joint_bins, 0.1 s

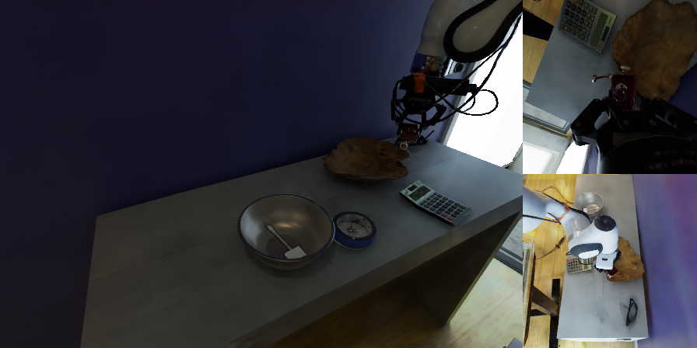R joints -22 16 23 -132 -13 149 70, 530 19 130, 2 -1 -100, 84 54 1, 50. Camera 138 763 436, 74 -43 -53, -51 -86 -2

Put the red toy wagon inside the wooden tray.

133 131 128 133 127 126 136 30
